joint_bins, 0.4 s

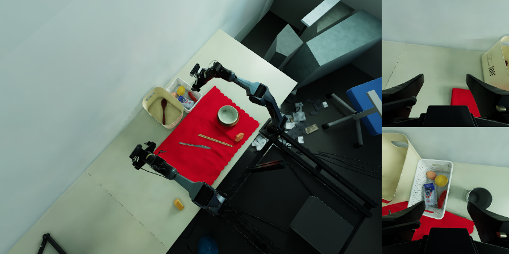R joints 10 132 -125 10 65 -1, 545 -178 163, 38 22 -90, 19 -97 -16, 98. L joints 7 109 -84 0 31 0, 505 363 202, 66 9 -74, 13 -99 -1, 100. Camera 195 311 1376, 16 -20 -97, -77 -64 1

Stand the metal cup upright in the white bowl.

116 135 126 122 126 109 253 128 128 128 128 128 128 254
